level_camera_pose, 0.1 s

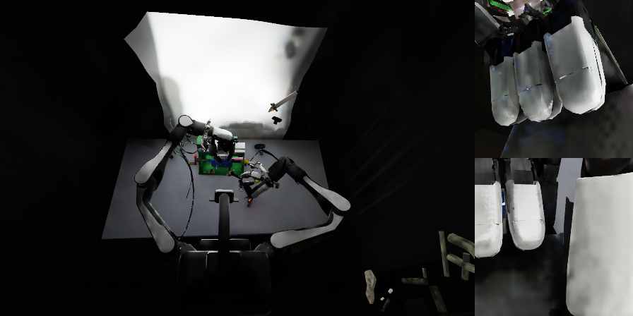R 47 1087 523, -51 64 58, 42 -41 81, 11, tips 40 92 67, 42 55 71, 26 76 4, 40 74 -8, 53 73 -26. L -33 969 556, 26 16 -95, 96 6 27, 26, tips 36 -99 71, 36 -47 72, 20 -73 12, 33 -72 -2, 47 -71 -16. Camera 1301, 2 86 51, 100 -2 0
R512772381449564558542459581011t500500500i500500500m500500500r500500500l500500500 L492742389526516405596506527026t500500500i500500500m500500500r500500500l500500500

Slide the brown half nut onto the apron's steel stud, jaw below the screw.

R519773376449564557537456582000 L492739392526516405596506528032t500501500i500499500
